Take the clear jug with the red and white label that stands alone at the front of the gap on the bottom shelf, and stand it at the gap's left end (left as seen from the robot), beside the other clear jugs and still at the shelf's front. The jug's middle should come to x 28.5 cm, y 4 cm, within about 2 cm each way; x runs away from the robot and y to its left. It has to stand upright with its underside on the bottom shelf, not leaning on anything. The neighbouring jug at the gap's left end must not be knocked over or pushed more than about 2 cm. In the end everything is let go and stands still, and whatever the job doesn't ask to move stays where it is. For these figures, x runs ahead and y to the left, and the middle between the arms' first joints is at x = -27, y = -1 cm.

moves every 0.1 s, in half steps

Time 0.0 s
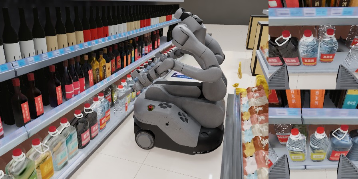C520 R528644767428559537543496590119e655599686 L478651638430564531541500591119e611595577

R493502490500498500485
R487504480501496502485
R472506460500492504493
R463510444500490504500
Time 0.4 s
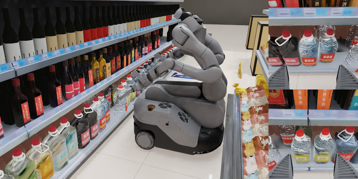C520 R524644761425557534539497592102e656598686 L478651638430564531541500591119e611595577

R450512426501486506500
R444514415501482508500
R436518408501480508500
R430518404502480510500
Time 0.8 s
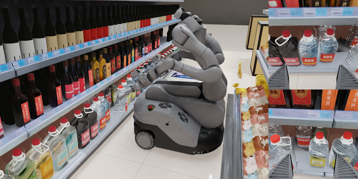C520 R512647743419553524528499596103e657598689 L478651638430564531541500591119e611595577

R423516403502480510500
R421516403502480510500
R420514415502482510500
R421514423503482512500
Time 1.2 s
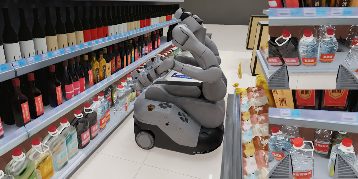C520 R497651724413547513515500599103e653603692 L478651638430564531541500591119e611595577

R426516440502484510500
R434516452501486508500
R448512470502490506500
R463508485502494504500
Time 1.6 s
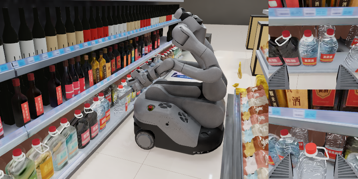C520 R486654717410543507507499600103e646609695 L478651638430564531541500591119e611595577

R480504494
R491500495
R498498494
R498498494
R498498494
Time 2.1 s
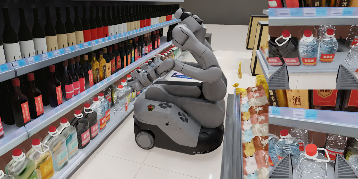C520 R484654716410543506507499600103e645610696 L478651638430564531541500591119e611595577

R498498494
hold
hold
hold
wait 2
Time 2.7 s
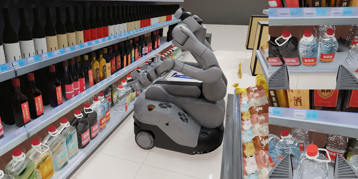C520 R484654716410543506506499600103e645610696 L478651638430564531541500591119e611595577

R490504498500500500467
R480506498500500500467
R463512501500500500484
R451520502
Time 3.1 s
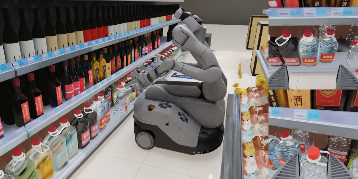C520 R479656715409542505506500600068e640612696 L478651638430564531541500591119e611595577

R445524504
R444524507
R457518508
R467512505
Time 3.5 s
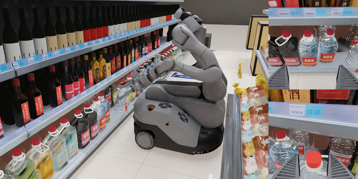C520 R470660715410543505506500600069e631616697 L478651638430564531541500591119e611595577

R484504503501502502460
R493500503501502502460
R499500503500500500460
R501502502499500498462
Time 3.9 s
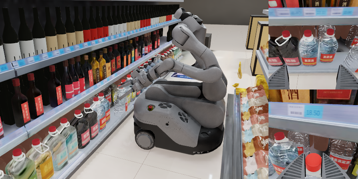C520 R468660716409542506506499600039e629617697 L478651638430564531541500591119e611595577

R501502502500500500462
R503502501500500500462
R503494501
R501484502
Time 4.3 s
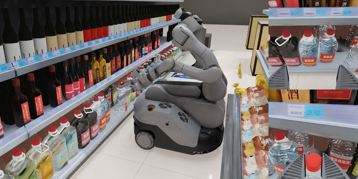C520 R468660716410542506506499600039e629617697 L478651638430564531541500591119e611595577

R501480502
R499476503
R496476502
R494478502
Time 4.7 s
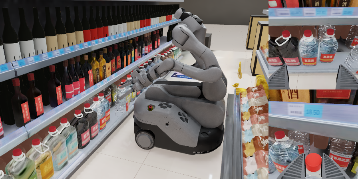C520 R469660716410544506506500600039e629617697 L478651638430564531541500591119e611595577

R494478501
R492478501
R492480501
R492480501
R494480501
R494484501
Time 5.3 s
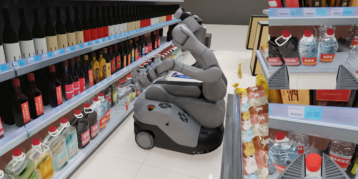C520 R469659716410544506506500600039e629617697 L478651638430564531541500591119e611595577

R496490502
R498496501
hold
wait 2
R488498497
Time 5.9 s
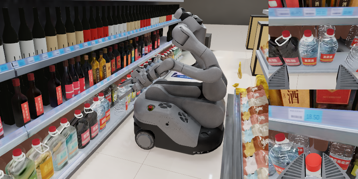C520 R468658716410543506506500600039e629617697 L478651638430564531541500591119e611595577

R475500493
R455502487
R441504484
R435504485
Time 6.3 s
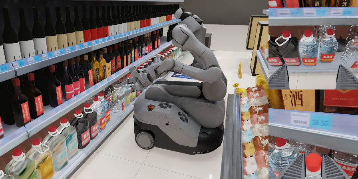C520 R459658713409542505506500600039e621618696 L478651638430564531541500591119e611595577

R432504484
R447508488
R459512492
R479514496
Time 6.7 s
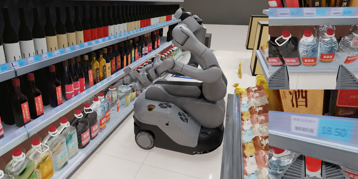C520 R450659710410543506506500600039e612619695 L478651638430564531541500591119e611595577

R491512500
R497508499
R498510501
R498508501
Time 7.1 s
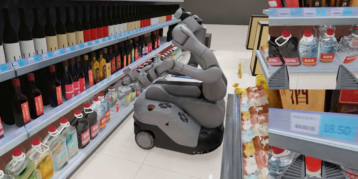C520 R449660710409542506506499600039e611619695 L478651638430564531541500591119e611595577

R500508500
R501508502
R501508502
R503508501
R503508501
R503506501
R503506501
R503506501
R502506499
R502504499
R502504499
R502504499
R502504499
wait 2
R501502502501500497528
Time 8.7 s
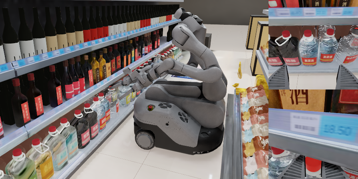C520 R449660710409542506506500600039e611619695 L478651638430564531541500591119e611595577

R501502502501500497528
R502502499500500500526
R500500500500500500505
hold
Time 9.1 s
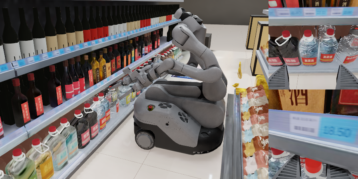C520 R449660710409542506506499600064e610619695 L478651638430564531541500591119e611595577

hold
hold
R514494498
R530486498
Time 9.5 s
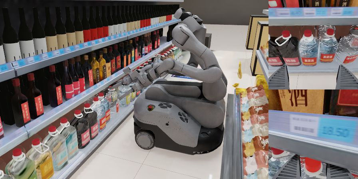C520 R450659711410542506507500600064e612619695 L478651638430564531541500591119e611595577

R557476495
R577472491
R587470489
R589470490
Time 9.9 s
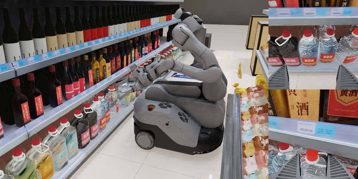C520 R464652710409542507507499600064e624617694 L478651638430564531541500591119e611595577

R572478490
R554488490
R528496490
R512502493
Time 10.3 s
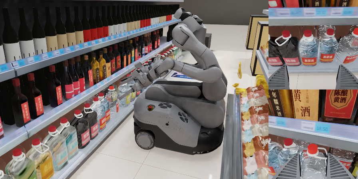C520 R472649709410542506507499600064e633614693 L478651638430564531541500591119e611595577

R503502497
R503502497
R501502497
hold
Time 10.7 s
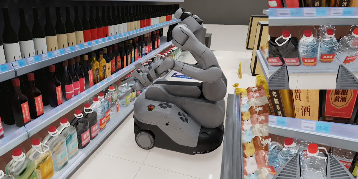C520 R473649709410542506507499600064e633614693 L478651638430564531541500591119e611595577

hold
hold
hold
hold
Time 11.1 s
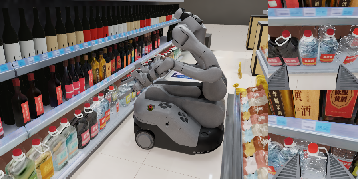C520 R473649709410542506506499600064e633614693 L478651638430564531541500591119e611595577

hold
hold
hold
hold
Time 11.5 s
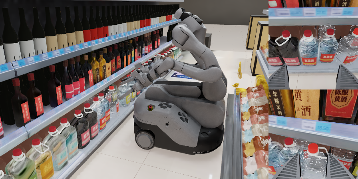C520 R473649709410542506506499600064e633614693 L478651638430564531541500591119e611595577

done
